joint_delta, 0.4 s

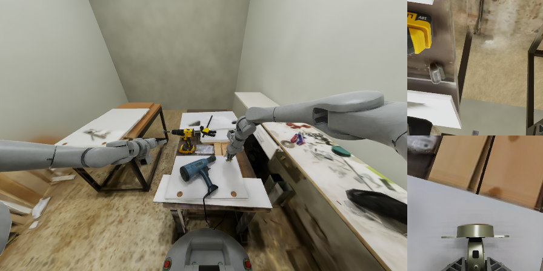R joints 41 -33 -117 -74 128 -44 -29, 623 -160 93, 27 6 -96, 29 -96 2, 14. L joints -66 78 157 -120 78 18 -32, 639 333 218, 84 -2 -54, -6 99 -14, 98. Base. Camera 49 25 704, 81 0 -59, 0 -100 0

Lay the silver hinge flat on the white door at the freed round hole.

R585499361379351585616486 L500500500500500500500501 B500500500
